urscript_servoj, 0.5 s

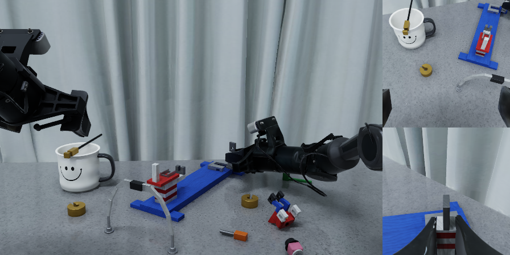R joints 5 134 -100 -70 -42 55, 606 -94 55, 70 70 -18, 71 -71 1, 16. L joints -18 55 -62 3 49 -5, 280 215 219, 76 -19 -62, -24 -97 0, 100. Camera -287 31 369, 96 -3 -27, -3 -100 0
servoj([0.0910, 2.3462, -1.7527, -1.2245, -0.7348, 0.9664]) # right
rq_move(215) # right
servoj([-0.3127, 0.9628, -1.0903, 0.0522, 0.8604, -0.0844]) # left
rq_move(0) # left

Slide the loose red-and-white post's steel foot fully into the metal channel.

servoj([0.0901, 2.3768, -1.7835, -1.2269, -0.7351, 0.9807]) # right
rq_move(255) # right
